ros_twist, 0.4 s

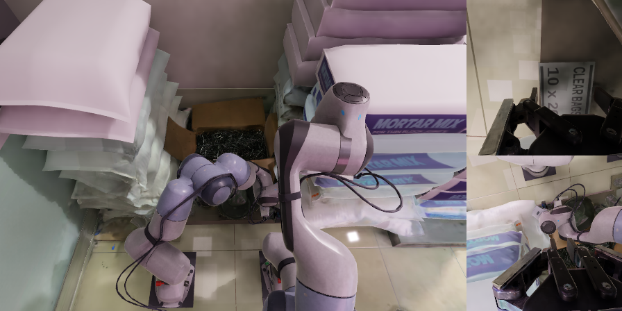R 203 -242 720, 9 -1 -100, 17 99 0, 24. L 288 -255 78, 0 1 -100, 100 5 0, 88. Camera -176 0 1379, 54 -3 -84, -2 -100 2

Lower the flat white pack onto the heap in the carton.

right_twist: {linear: {x: 0.000, y: 0.000, z: 0.000}, angular: {x: 0.00, y: 0.00, z: 0.00}}
right_gripper: {position: 0.025}
left_twist: {linear: {x: 0.000, y: 0.001, z: 0.000}, angular: {x: 0.00, y: 0.00, z: 0.00}}
left_gripper: {position: 0.088}
